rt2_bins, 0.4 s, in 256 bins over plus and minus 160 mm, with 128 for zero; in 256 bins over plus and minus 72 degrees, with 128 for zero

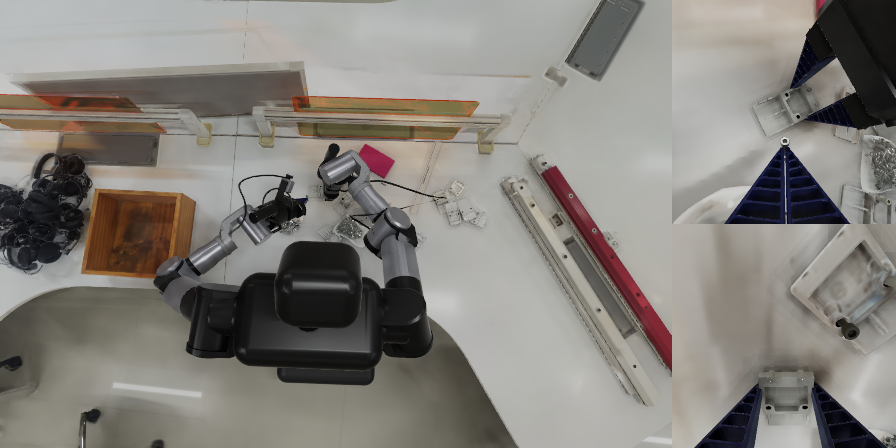R 429 -5 13, 0 12 -99, -100 -4 0, 44. L 383 67 57, 51 -51 -69, -39 -85 35, 3. Camera 65 -55 1385, 17 1 -99, 3 -100 0

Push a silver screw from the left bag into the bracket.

0 128 128 128 128 128 128 255 146 113 122 142 87 110 255
